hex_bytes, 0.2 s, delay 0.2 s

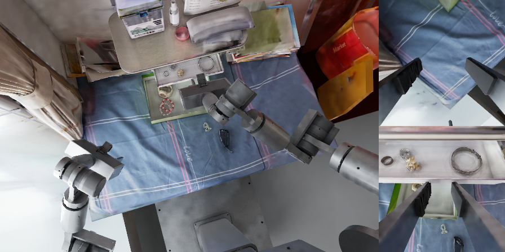R 37 975 364, -16 77 62, 97 0 25, 32. L -277 1026 106, 14 97 22, 85 0 -53, 70. Camera 1198, 0 98 20, 100 0 0

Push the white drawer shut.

8677FF858800800800AB3800800800800800800466
